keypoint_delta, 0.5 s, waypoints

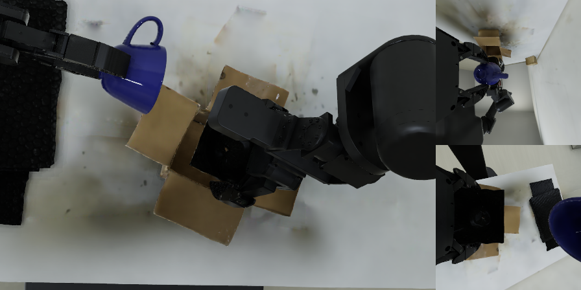R 225 778 86, -24 97 9, 37 1 93, 95. L 53 651 168, 97 12 -20, 9 -98 -15, 66. Camera 925, 26 96 12, 97 -26 0

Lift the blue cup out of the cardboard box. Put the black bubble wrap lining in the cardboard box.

R504517503507501517494498486 L501498501499518503503482498
